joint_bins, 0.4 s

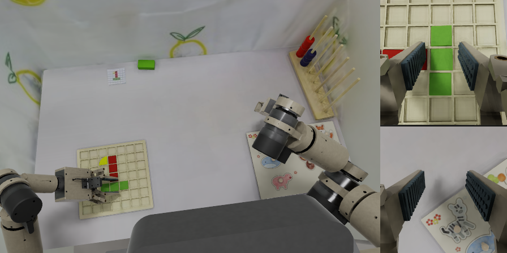R joints 157 -106 39 81 10 -123 -92, 415 -260 73, 28 -20 -94, -58 -81 0, 44. L joints 49 98 -74 -111 -34 120 50, 267 246 26, 1 -52 -86, -100 -2 0, 35. Camera 133 30 904, 32 -4 -95, -13 -99 0

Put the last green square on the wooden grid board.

128 128 128 128 128 128 128 153 98 140 133 121 128 159 91 254
